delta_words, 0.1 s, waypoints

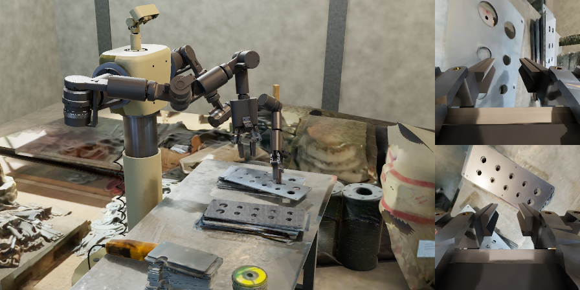R 109 646 1680, 8 99 -15, -97 5 -25, 31. L 248 829 1864, -4 71 -71, -33 -68 -66, 38. Camera 900, 0 34 94, 100 0 0

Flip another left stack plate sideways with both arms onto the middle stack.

R left 2 down 3 near 1 tipaway 0 open 2 L right 5 down 3 away 8 tipnear 1 open 2
